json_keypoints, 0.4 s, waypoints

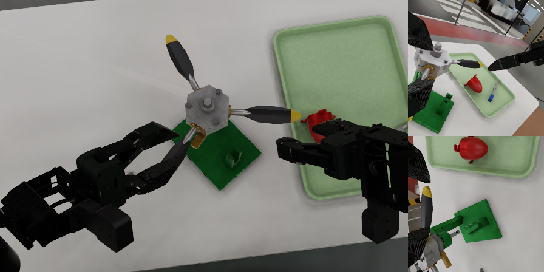R 407 -129 189, 49 39 -78, -31 91 27, 67. L 392 77 228, 42 -79 -45, -67 6 -74, 45. Camera 151 55 1082, 28 -3 -96, -10 -99 0
{"right": {"points": [347.5, -176.3, 281.8, 420.2, -169.3, 177.0, 393.3, -89.3, 200.3]}, "left": {"points": [342.0, 172.2, 281.6, 370.2, 79.4, 203.9, 413.9, 75.3, 251.8]}}

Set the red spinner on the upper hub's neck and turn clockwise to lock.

{"right": {"points": [381.3, -218.4, 166.1, 444.7, -259.9, 63.1, 441.4, -171.8, 63.3]}, "left": {"points": [315.2, 177.8, 249.8, 355.4, 74.9, 192.4, 407.6, 97.7, 226.6]}}
